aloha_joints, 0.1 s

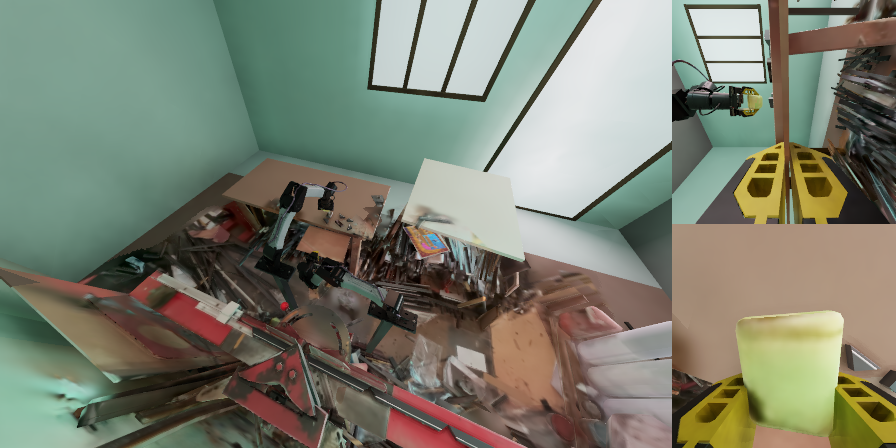R joints 169 134 99 -34 -14 -28, -519 -247 -1, -39 -17 -91, -33 94 -4, 49. L joints -98 184 115 67 81 91, -234 -189 -113, -100 -2 -1, 1 3 -100, 2. Camera 355 182 920, -62 -25 -74, -38 93 0
[-1.713, 3.219, 2.000, 1.165, 1.411, 1.592, 0.02, 2.945, 2.343, 1.726, -0.593, -0.248, -0.482, 0.52]

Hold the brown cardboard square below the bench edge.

[-1.723, 3.226, 2.010, 1.190, 1.425, 1.594, 0.00, 2.937, 2.340, 1.756, -0.583, -0.245, -0.483, 0.41]
